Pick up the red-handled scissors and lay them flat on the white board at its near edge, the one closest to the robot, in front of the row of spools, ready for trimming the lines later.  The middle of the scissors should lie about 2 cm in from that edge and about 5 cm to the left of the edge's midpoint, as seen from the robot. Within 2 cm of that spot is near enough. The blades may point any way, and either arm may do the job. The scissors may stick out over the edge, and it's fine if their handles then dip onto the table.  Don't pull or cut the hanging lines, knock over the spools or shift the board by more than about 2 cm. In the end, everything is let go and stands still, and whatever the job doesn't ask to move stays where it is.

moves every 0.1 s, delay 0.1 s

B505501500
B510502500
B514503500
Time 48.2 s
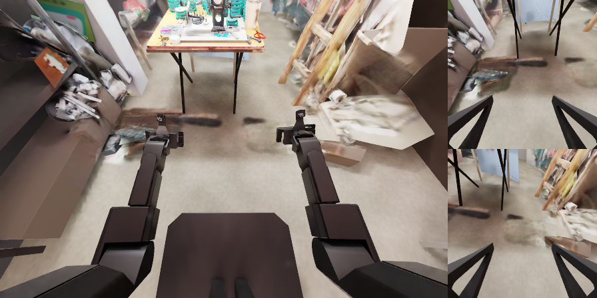C560 R575627353509550586599483499099e581607235 L438633350491556582599513502099e433607233

B519504500
B520504500
B521505500
B521505500
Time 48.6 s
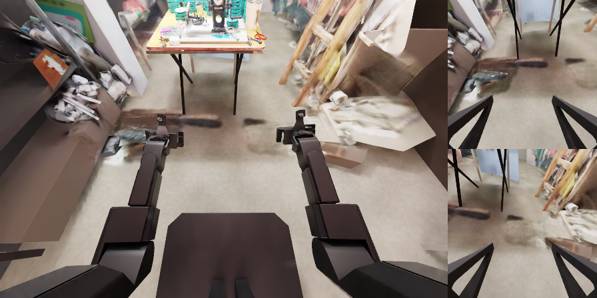C560 R575627353509550586599483499099e581607235 L438633350491556582599513502099e433607233

B521505500
B521505500
B521505500
B521505500
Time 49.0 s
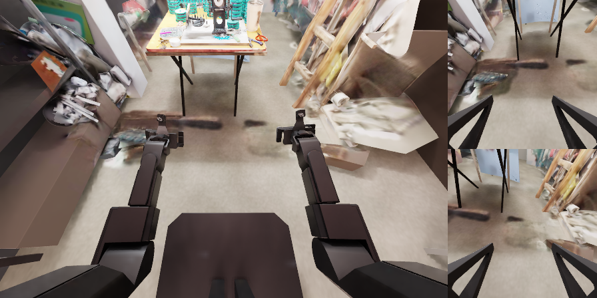C560 R575627353509550586599483499099e581607235 L438633350491556582599513502099e434607233

B521505500
B521505500
B521505500
B521505500
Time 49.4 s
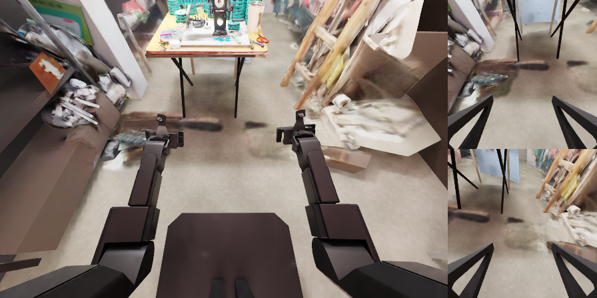C560 R575627353509550586599483499099e581607235 L438633350491556582599513502099e434607233

B521505500
B521505500
B521505500
B521505500
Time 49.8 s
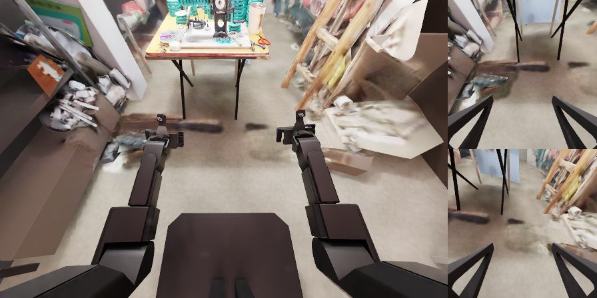C560 R575627353509550586599483499099e581607235 L438633350491556582599513502099e434607233

B521505500
B521505500
B520505500
B520505500
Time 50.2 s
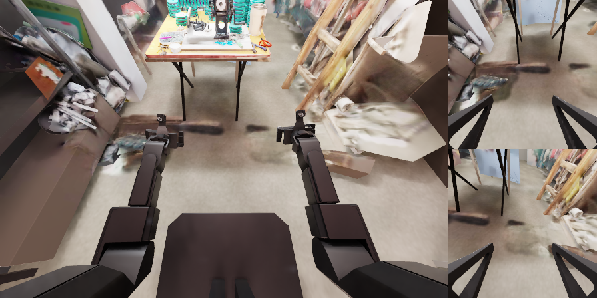C560 R575627353509550586599483499099e581607235 L438633350491556582599513502099e434607233

B520505500
B521505500
B521505500
B521505500
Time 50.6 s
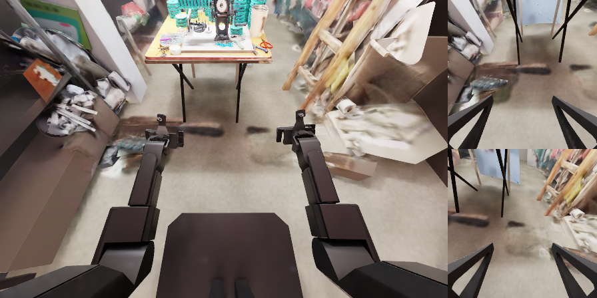C560 R575627353509550586599483499099e581607235 L438633350491556582599513502099e434607233

B521505500
B521505500
B521505500
B521505500
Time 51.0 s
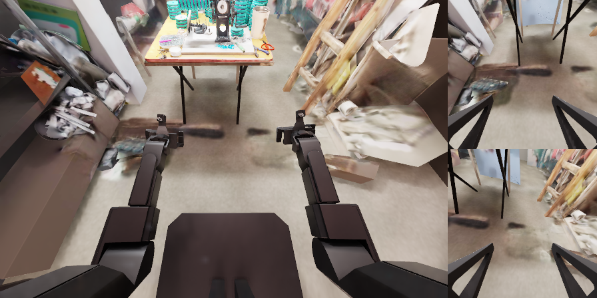C560 R575627353509550586599483499099e581607235 L438633350491556582599513502099e434607233

B521505500
B521505500
B521505500
B521505500
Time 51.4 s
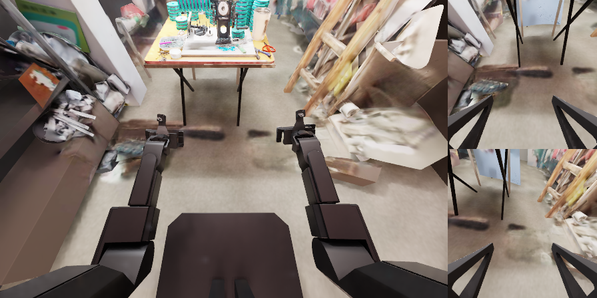C560 R575627353509550586599483499099e581607235 L438633350491556582599513502099e434607233

B521505500
B521505500
B521505500
B521504500
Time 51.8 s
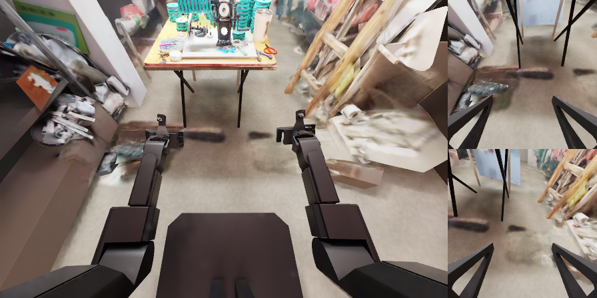C560 R575627353509550586599483499099e581607235 L438633350491556582599513502099e434607233

B520504500
B520505500
B520505500
B521505500
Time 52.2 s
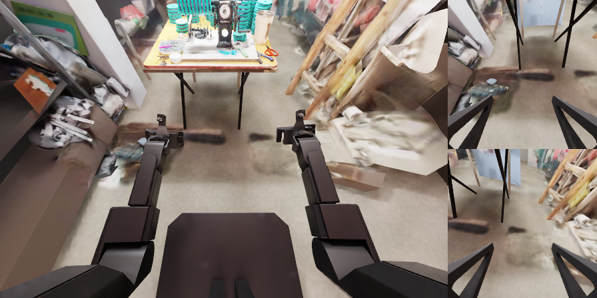C560 R575627353509550586599483499099e581607235 L438633350491556582599513502099e434607233

B521505500
B521505500
B521505500
B521505500
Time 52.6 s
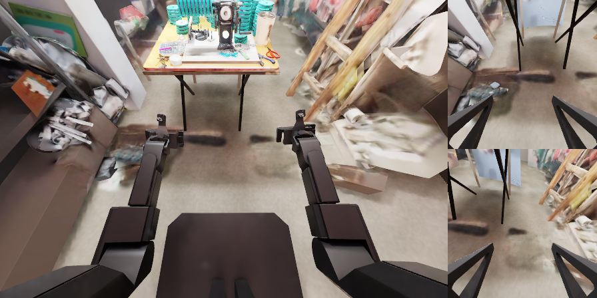C560 R575627353509550586599483499099e581607235 L438633350491556582599513502099e434607233

B521505500
B521505500
B521505500
B521505500
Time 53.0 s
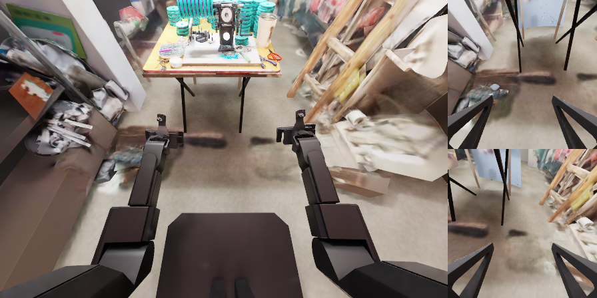C560 R575627353509550586599483499099e581607235 L438633350491556582599513502099e434607233

B521505500
B521505500
B521505500
B521505500
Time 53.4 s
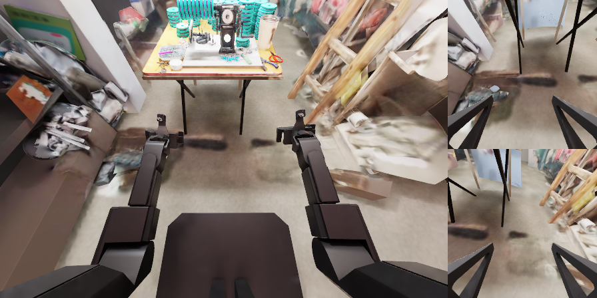C560 R575627353509550586599483499099e581607235 L438633350491556582599513502099e434607233

B521505500
B521505500
B521505500
B520505500
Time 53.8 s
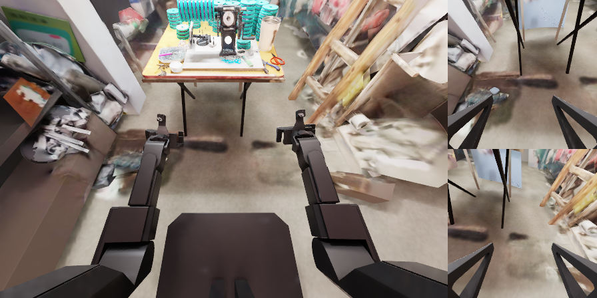C560 R575627353509550586599483499099e581607235 L438633350491556582599513502099e434607233

B520505500
B520505500
B521505500
B521505500
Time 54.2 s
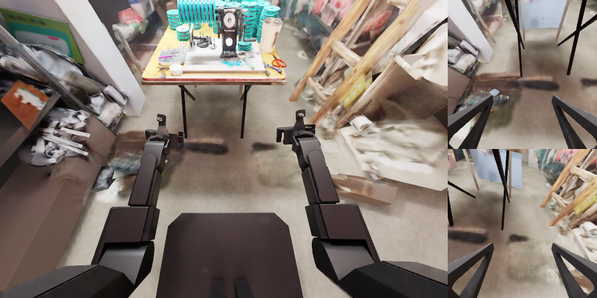C560 R575627353509550586599483499099e581607235 L438633350491556582599513502099e434607233

B521505500
B521505500
B521505500
B521505500
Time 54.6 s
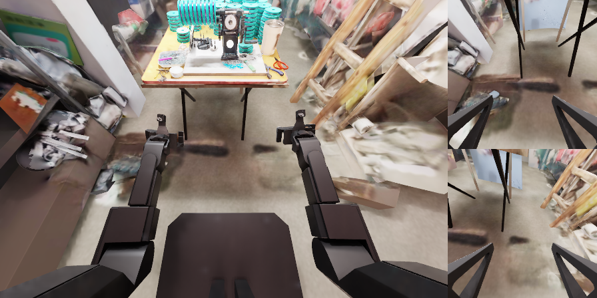C560 R575627353509550586599483499099e581607235 L438633350491556582599513502099e434607233

B521505500
B521505500
B521505500
B521505500
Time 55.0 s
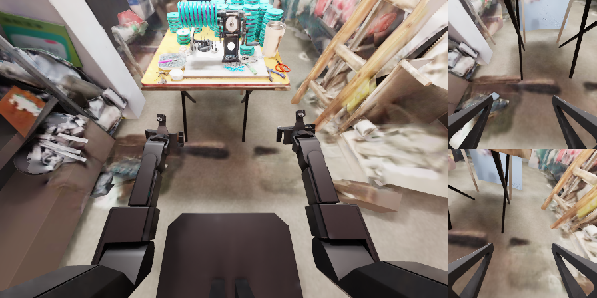C560 R575627353509550586599483499099e581607235 L438633350491556582599513502099e434607233

B521505500
B521505500
B521505500
B521505500
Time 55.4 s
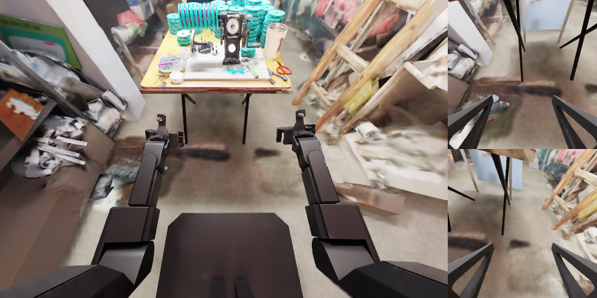C560 R575627353509550586599483499099e581607235 L438633350491556582599513502099e434607233

B521505500
B521505500
B521505500
B521505500
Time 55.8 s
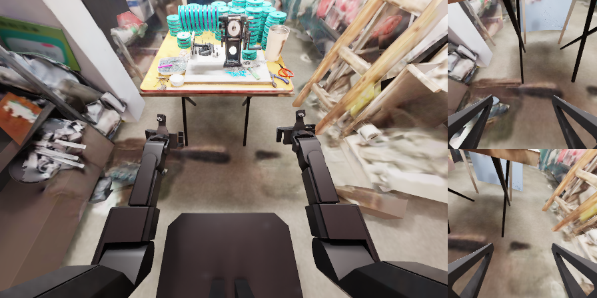C560 R575627353509550586599483499099e581607235 L438633350491556582599513502099e434607233

B520505500
B520504500
B520504500
B521504500
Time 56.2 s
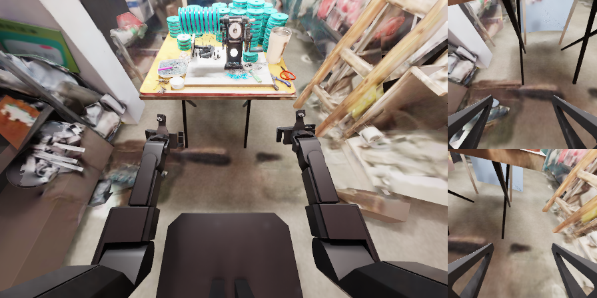C560 R575627353509550586599483499099e581607235 L438633350491556582599513502099e433607233

B521505500
B521505500
B521505500
B521505500
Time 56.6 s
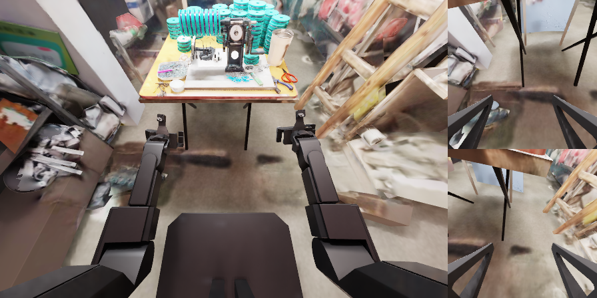C560 R575627353509550586599483499099e581607235 L438633350491556582599513502099e434607233

B521505500
B516504500
B511503500
B506502500
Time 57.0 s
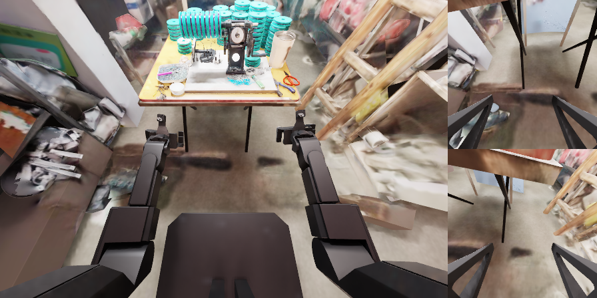C560 R575627353509550586599483499099e581607235 L438633350491556582599513502099e434607233

hold
hold
hold
R501490500498500501500
R502479500496499502500
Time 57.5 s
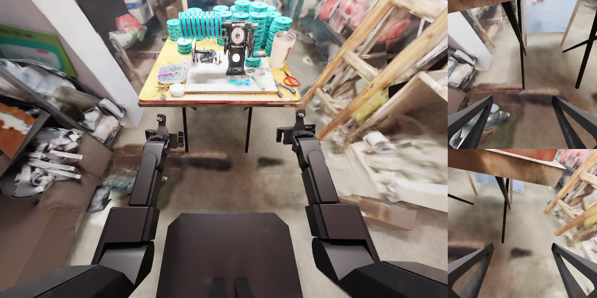C560 R575628353509552585599484500099e582607235 L438633350491556582599513502099e434607233

R503455503496498504500
R509438506496499504500
R512428508497499503500
R509429507496498504500
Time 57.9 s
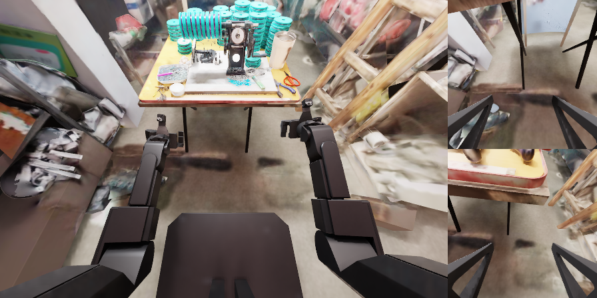C560 R575616352503564577600491504099e584605240 L438633350491556582599513502099e434607233

R509432509495498504500
R509434513494498505500
R507449525494500503500
R507465534495503501500
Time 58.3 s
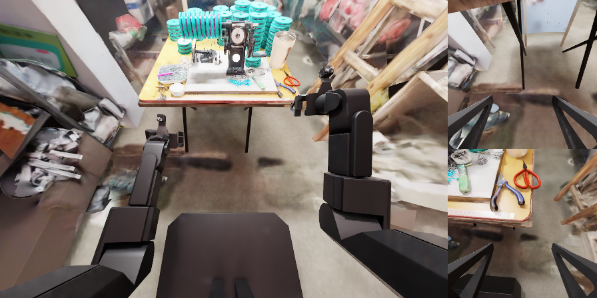C560 R577593355495574568600499508099e588599255 L438633350491556582599513502099e434607233

R504485533492504501500
R500502533492503501500e506477535
R497509536493503501500e505477533
R498513535491503499500
